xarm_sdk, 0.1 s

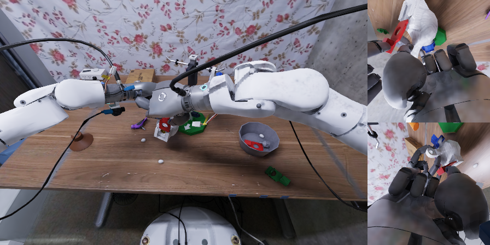R 455 89 187, 51 8 -86, -36 -89 -29, 19, tips -38 -146 234, -38 -175 234, -13 -138 139, 5 -143 129, 24 -148 124. L 519 80 158, -26 -61 -75, 96 -20 -17, 20, tips -54 153 223, -54 183 224, -25 148 130, -6 152 122, 13 163 111. Camera 111 24 538, 69 1 -73, 0 -100 -1
right.set_servo_cartesian([455.5, 88.8, 186.6, -161.3, -24.9, -30.0])
right.set_gripper_position(172)
right.move_thumb(-38.0, -146.4, 233.6)
right.move_index(-37.8, -174.9, 233.8)
right.move_middle(-12.8, -138.3, 139.2)
right.move_ring(5.1, -143.4, 129.3)
right.move_little(24.2, -148.4, 123.5)
left.set_servo_cartesian([518.5, 79.8, 157.6, -167.6, 39.6, 86.1])
left.set_gripper_position(182)
left.move_thumb(-54.5, 152.7, 223.1)
left.move_index(-54.0, 182.8, 224.1)
left.move_middle(-24.9, 147.8, 130.0)
left.move_ring(-5.8, 152.2, 122.3)
left.move_little(12.5, 162.7, 111.0)

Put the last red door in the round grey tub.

right.set_servo_cartesian([453.7, 89.1, 190.7, -161.0, -25.7, -30.0])
right.set_gripper_position(0)
right.move_middle(-12.8, -138.4, 139.1)
left.set_servo_cartesian([518.5, 79.8, 157.7, -167.6, 39.6, 86.1])
left.set_gripper_position(0)
left.move_index(-53.7, 182.1, 223.9)
